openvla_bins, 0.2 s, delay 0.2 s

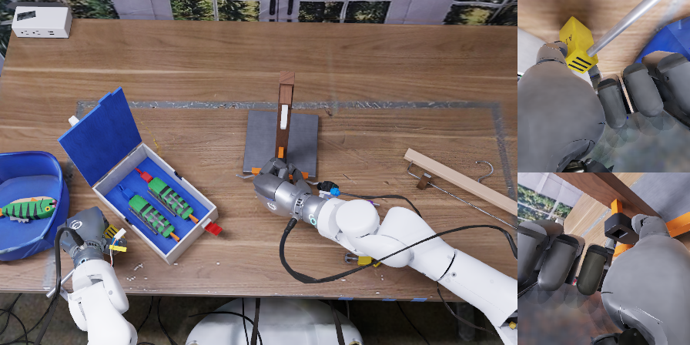R 46 -14 1184, 9 -75 66, 100 9 -3, 25, tips -71 -144 225, -70 -179 228, -35 -148 128, -15 -150 123, 1 -156 118. L -312 134 1193, 7 34 94, -75 -60 28, 32, tips -58 150 220, -58 191 221, -27 155 120, -5 155 118, 13 161 109. Camera 1195, 0 -40 -92

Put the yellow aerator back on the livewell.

128 128 128 128 128 128 0 128 128 128 128 128 128 128 128 128 128 128 128 128 128 128 128 128 128 128 128 128 0 128 128 128 128 128 128 128 128 128 128 128 128 128 128 128
